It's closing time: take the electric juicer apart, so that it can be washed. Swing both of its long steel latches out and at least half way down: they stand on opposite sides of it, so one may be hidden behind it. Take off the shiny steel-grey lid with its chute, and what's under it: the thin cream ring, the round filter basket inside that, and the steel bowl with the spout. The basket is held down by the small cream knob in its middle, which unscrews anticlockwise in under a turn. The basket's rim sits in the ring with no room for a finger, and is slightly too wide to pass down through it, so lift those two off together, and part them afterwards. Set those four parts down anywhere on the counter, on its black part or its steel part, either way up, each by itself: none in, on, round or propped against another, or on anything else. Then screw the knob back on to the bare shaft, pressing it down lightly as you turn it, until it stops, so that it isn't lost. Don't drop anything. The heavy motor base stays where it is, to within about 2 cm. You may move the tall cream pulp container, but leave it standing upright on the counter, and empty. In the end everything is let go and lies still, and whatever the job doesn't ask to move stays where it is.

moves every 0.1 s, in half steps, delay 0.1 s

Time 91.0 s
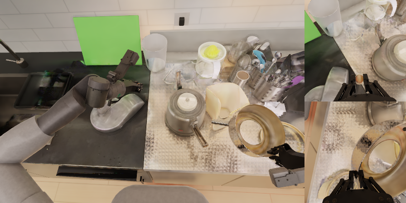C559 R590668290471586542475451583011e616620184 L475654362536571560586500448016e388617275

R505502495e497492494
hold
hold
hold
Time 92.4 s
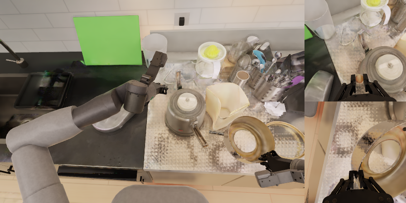C559 R591690289475590537473457586011e618615188 L498655359530571564591500458016e405617289

R497566494 L573508488498492500490
R499560494 L573508490498492500490
R499554494 L571506491500494500490
R499552494 L564516494500490502490
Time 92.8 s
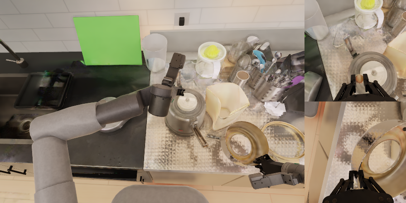C559 R591704289474590536474458587011e620614192 L515656357526571566593500464016e421616296

R499546496 L554526497500488502490
R499534496 L540528497500492500490
R499530496 L522530501500492500490
R500530498 L515532504500492502490
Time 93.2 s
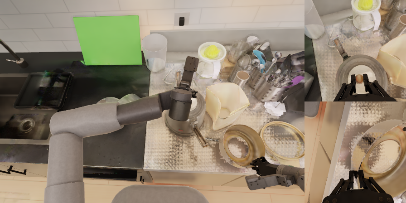C559 R591711289474590536474458587011e622615196 L524659356522571567595500469016e432617298

R499528496 L514532500498494502490
R499522496 L510524501e516498502
R499512496 L504520501e508494501
R500506498 L500514502
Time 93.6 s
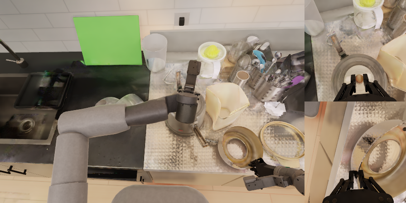C559 R591716289474590536474458587011e623615198 L526665356519571568596500474016e436618299

L502514500
L502514500
L502516498
L502516498
